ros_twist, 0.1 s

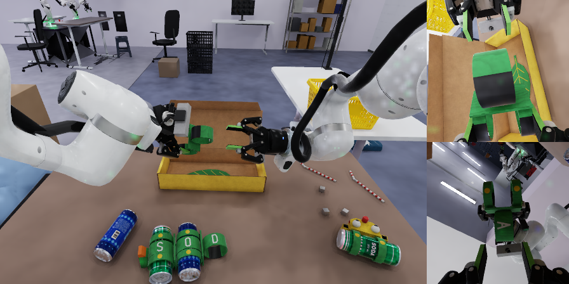R 470 -37 239, -14 98 17, -77 0 -64, 55. L 484 91 221, 53 -54 -65, -77 1 -63, 74. Camera -113 2 595, 84 1 -54, 2 -100 1

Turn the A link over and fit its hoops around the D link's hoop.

right_twist: {linear: {x: 0.000, y: 0.000, z: 0.000}, angular: {x: 0.00, y: 0.00, z: 0.00}}
right_gripper: {position: 0.054}
left_twist: {linear: {x: 0.000, y: 0.000, z: 0.000}, angular: {x: 0.00, y: 0.00, z: 0.00}}
left_gripper: {position: 0.035}
